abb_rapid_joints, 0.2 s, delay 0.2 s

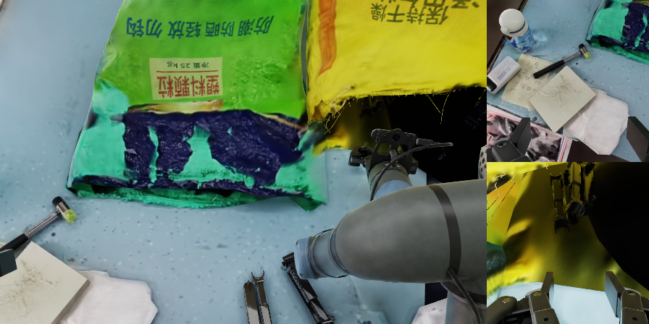R joints -98 -124 -127 32 78 10, 598 -485 78, 73 -31 -61, -41 -91 -2, 50. L joints -46 -53 -111 -84 69 41, 378 267 435, 50 0 -86, -2 -100 -1, 87. Camera -9 -7 1196, 50 -14 -85, -27 -96 0
T_ROB_R: MoveAbsJ [-98.5,-123.6,-126.9,32.1,78.3,9.9], vmax, fine, tool0;
T_ROB_R: g_MoveTo 49.7;
T_ROB_L: MoveAbsJ [-45.8,-53.0,-110.7,-83.6,69.4,40.8], vmax, fine, tool0;
T_ROB_L: g_MoveTo 87.2;

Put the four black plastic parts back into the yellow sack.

T_ROB_R: MoveAbsJ [-89.5,-120.9,-130.1,26.6,61.6,25.4], vmax, fine, tool0;
T_ROB_R: g_MoveTo 50.4;
